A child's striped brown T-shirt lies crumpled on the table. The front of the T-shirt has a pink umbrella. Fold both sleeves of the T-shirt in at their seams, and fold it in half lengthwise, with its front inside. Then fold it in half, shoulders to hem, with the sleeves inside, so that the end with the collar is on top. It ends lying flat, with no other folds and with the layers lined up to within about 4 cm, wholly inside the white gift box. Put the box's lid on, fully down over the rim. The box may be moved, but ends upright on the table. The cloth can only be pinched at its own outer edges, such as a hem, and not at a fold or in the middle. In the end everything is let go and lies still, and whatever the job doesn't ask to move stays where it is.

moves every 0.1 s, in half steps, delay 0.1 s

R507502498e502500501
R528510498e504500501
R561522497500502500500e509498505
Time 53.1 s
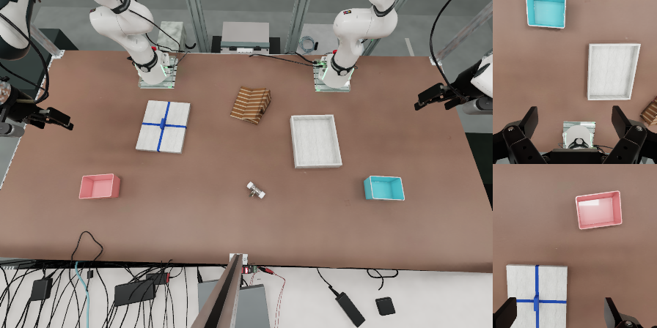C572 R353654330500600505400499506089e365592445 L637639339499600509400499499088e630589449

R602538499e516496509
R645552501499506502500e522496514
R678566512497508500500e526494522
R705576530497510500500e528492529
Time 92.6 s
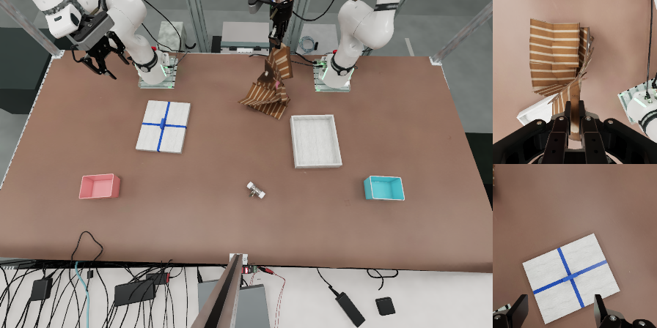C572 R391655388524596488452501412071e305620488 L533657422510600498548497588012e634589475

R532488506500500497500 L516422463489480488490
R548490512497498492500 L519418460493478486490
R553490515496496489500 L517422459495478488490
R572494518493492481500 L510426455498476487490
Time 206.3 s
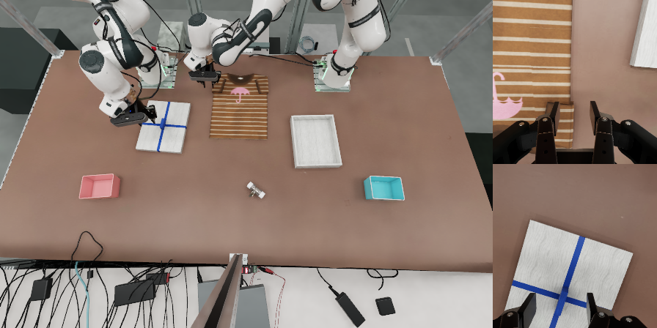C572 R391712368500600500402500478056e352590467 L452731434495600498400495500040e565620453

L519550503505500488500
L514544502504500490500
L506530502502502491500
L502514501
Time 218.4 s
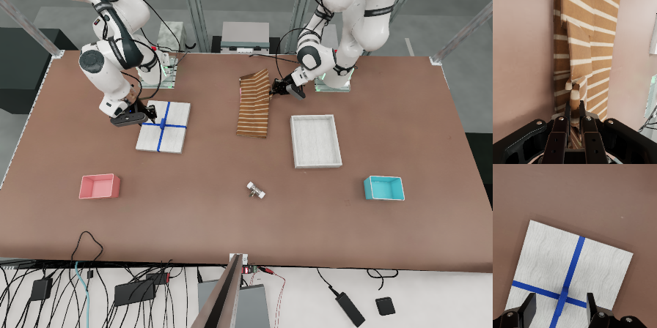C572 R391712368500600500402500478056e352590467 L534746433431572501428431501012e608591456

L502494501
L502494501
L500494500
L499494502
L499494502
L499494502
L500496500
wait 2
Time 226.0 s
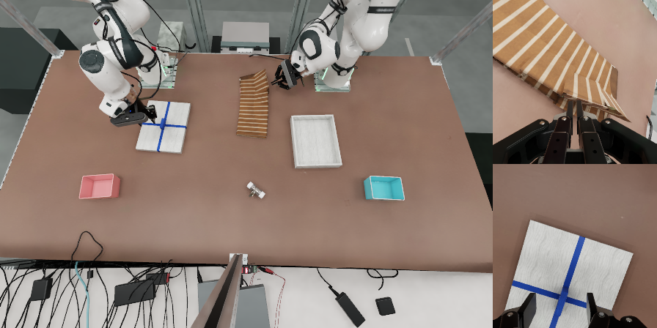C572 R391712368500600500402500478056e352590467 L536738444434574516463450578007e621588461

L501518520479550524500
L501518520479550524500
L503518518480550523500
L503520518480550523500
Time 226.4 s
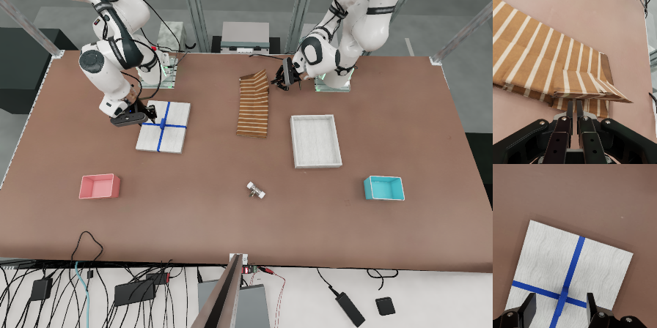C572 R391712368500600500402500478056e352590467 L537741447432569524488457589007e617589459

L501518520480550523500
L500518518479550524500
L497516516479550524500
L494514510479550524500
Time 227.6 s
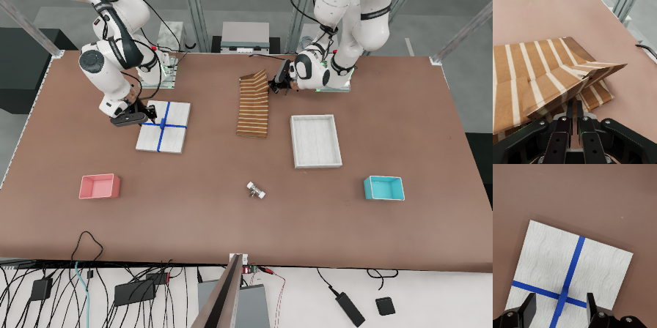C572 R391712368500600500402500478056e352590467 L531751455436563544541480589007e596596451

L438502523
L439502521
L443502520
L443504520e470514516
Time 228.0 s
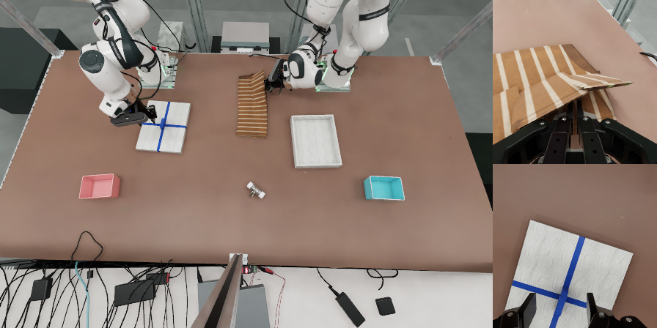C572 R391712368500600500402500478056e352590467 L523752457436562544543481588007e592598452

L482500508e489504512
L518496497
L554488483
L578480475
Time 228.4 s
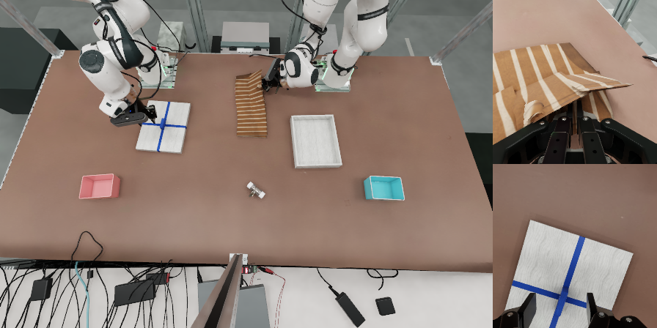C572 R391712368500600500402500478056e352590467 L521753458436563544542481589007e590599453

L591468478
L569460488503502508500
L552418495504502511500
L538382502502502513500
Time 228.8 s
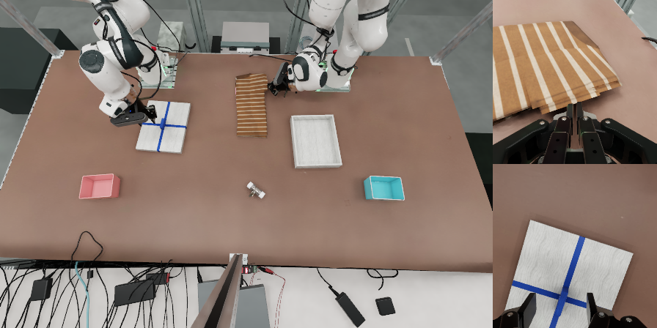C572 R391712368500600500402500478056e352590467 L533755453438566543540479589007e594597451

L522372506502502513500
L513374506501500511500
L509402511501500511500
L511432512501500508500
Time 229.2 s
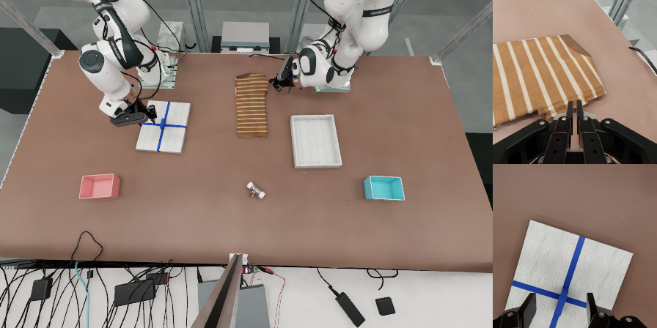C572 R391712368500600500402500478056e352590467 L535743452437564544541480589007e607592454

L512458511502500507500
L512474511
L509480508
L508480507
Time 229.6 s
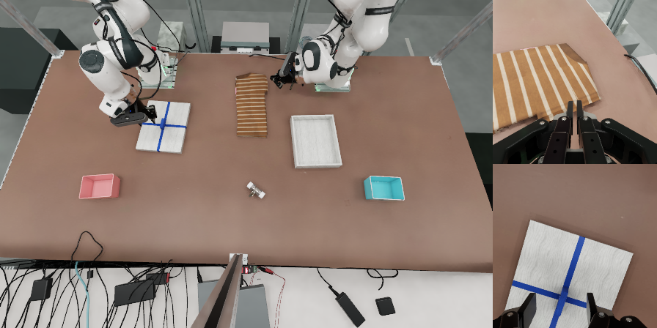C572 R391712368500600500402500478056e352590467 L535739453436563543541481589007e615590456

L503478505
L502480504
L500484506
L500490506
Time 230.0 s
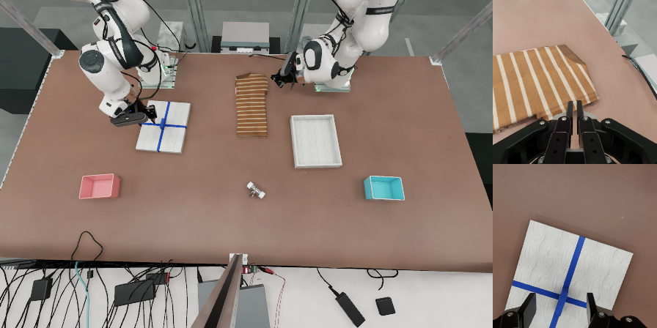C572 R391712368500600500402500478056e352590467 L536737453435562544541481589007e617589457

L500496506
hold
L497504500
L497506500
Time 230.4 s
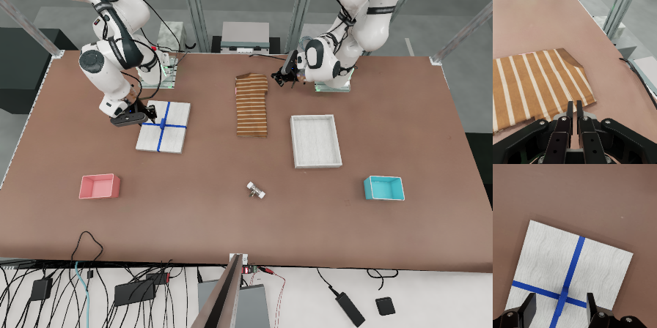C572 R391712368500600500402500478056e352590467 L536735454434561544542481589007e619589457

L497506497
L497506497
L497506497
L497506497
L497506497
L497506497
L497506497e490502496
L496506499501502496500e489502498
L496506502502502494500e487502497
L495508506505504491500e484502497
L495510509506504487500e480502496
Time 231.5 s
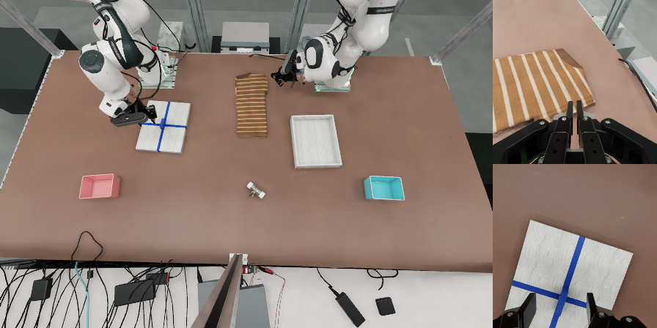C572 R391712368500600500402500478056e352590467 L536735454435561545542480588007e619589457

L495512512507506485500e479504497
L493512515509506481500e476504497
L491514516508508478500e473504498
L490514518508506475500e470504498
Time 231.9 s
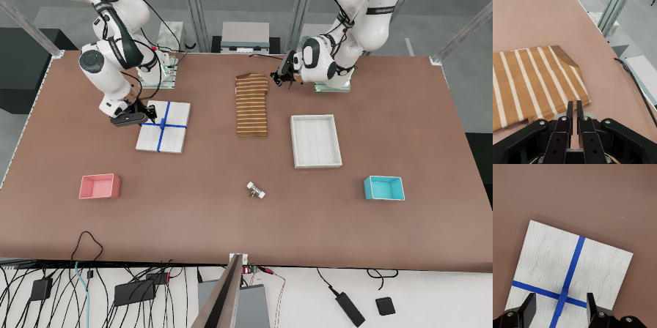C572 R391712368500600500402500478056e352590467 L535736456440563549542472586007e617589457

L488516516508506473500e469506497
L488518516508506470500e467506498
L487520515506506466500e464506498
L485520514505506464500e463508500
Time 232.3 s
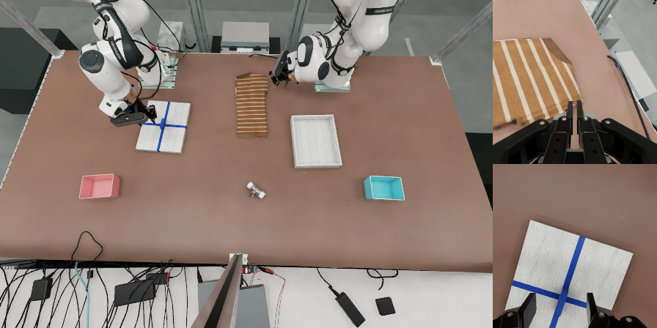C572 R391712368500600500402500478056e352590467 L534736459450567555540461583007e615590457

L483522514500504463500e460508500
L480522511499504462500e459510501
L478522510494502461500e459510504
L475522507493500459500e459510504
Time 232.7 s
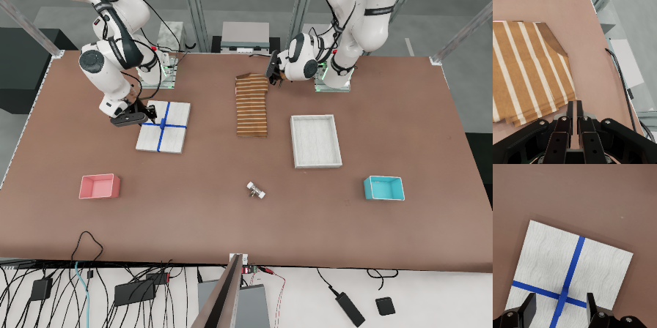C572 R391712368500600500402500478056e352590467 L532738461465573559534452581007e610590457

L472520505490498460500e458512506
L469520505487498463500e458512506
L465520504485496463500e457512507
L462518501482494466500e457514507
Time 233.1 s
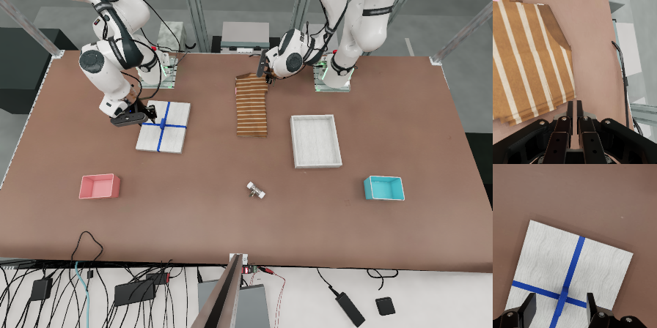C572 R391712368500600500402500478056e352590467 L529739463482581556523448582007e606592458

L457518500479492466500e458514509
L453516499477492469500e457514510
L449514501475490473500e458516511
L443512501473488476500e460516513
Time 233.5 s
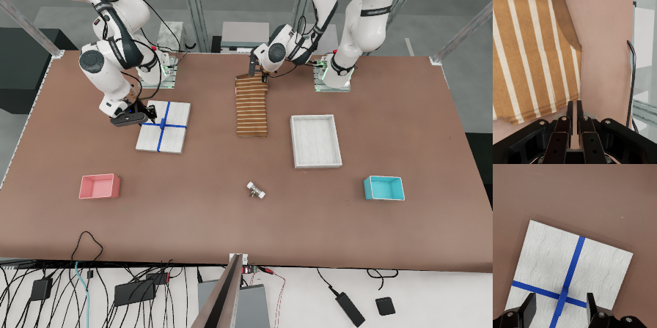C572 R391712368500600500402500478056e352590467 L525741463496588548510452587007e601593459

L441510504472488481500e460516513
L438508504470486482500e461516514
L435506507472486486500e463516515
L432504508471484491500e463516515
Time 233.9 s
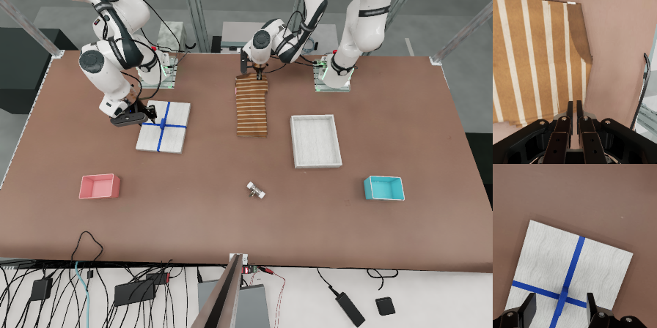C572 R391712368500600500402500478056e352590467 L518741464505593536499464593007e596595461

L431504509471484493500e466516515
L430502513471484496500e466516515
L430500516474484499500e468516515
L430498516475486502500e470516516
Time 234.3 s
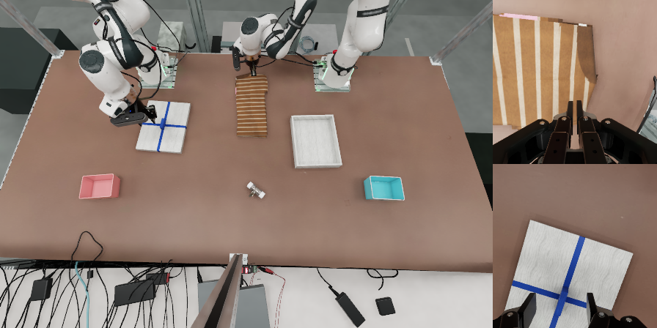C572 R391712368500600500402500478056e352590467 L510741465508597522489479597007e592597463

L432496517478486504500e471516515
L433496519479486506500e474514515
L436494521481488507500e477514514
L440494520483488507500e478512513
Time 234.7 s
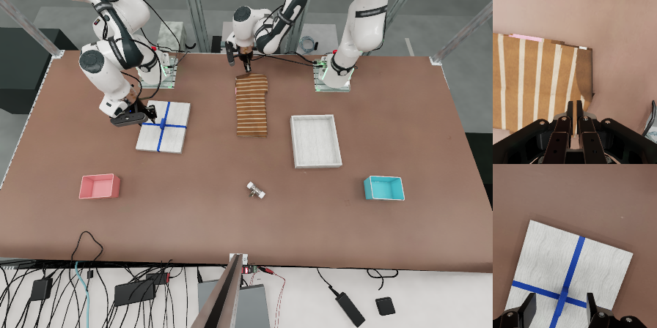C572 R391712368500600500402500478056e352590467 L502741467507599511481490598007e589598464

L445494521485490508500e481512513
L449494519486490509500e482510511
L453494517489492509500e485510511
L459494517492494509500e488508511
